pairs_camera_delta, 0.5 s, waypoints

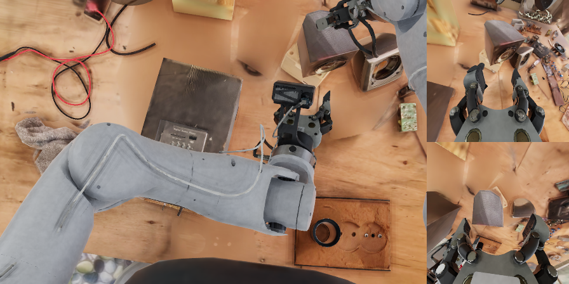R 250 -236 877, -14 -9 99, 94 -34 10, 117. L 188 -92 912, 29 -79 54, 95 16 -28, 55. Camera 1054, 0 -18 -98

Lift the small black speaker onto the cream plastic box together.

R: position x=+10 y=-1 z=-4 rotation rx=+0.2 ry=+0.7 rz=+0.6 grip=+1 | L: position x=-1 y=+1 z=-2 rotation rx=+0.3 ry=-0.1 rz=+0.4 grip=+1
